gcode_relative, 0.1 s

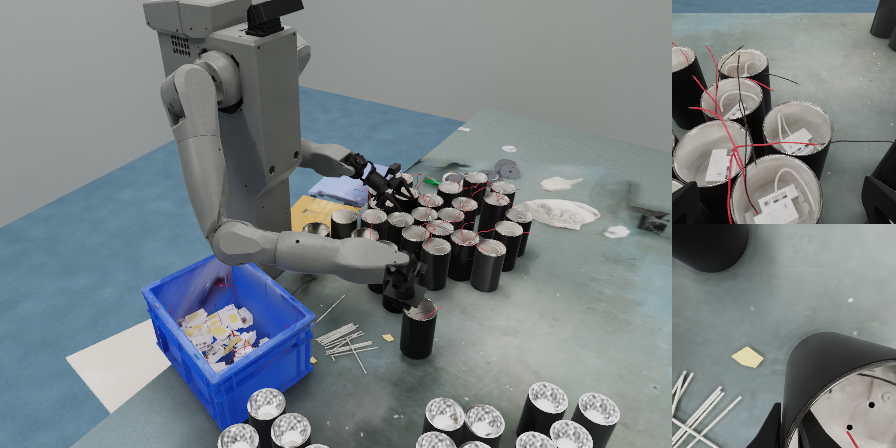R 634 -91 160, -3 34 -94, 100 5 -2, 9. L 439 248 263, 93 0 -38, 0 -100 0, 89. Camera 1096 -1131 1212, -46 68 -56, 83 56 0

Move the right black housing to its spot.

T1 G91 G1 X5.4 Y-2.4 Z-0.4 A0.0 B0.0 C0.0 S0.0
T2 G91 G1 X0.0 Y0.0 Z0.0 A0.0 B0.0 C0.0 S89.3
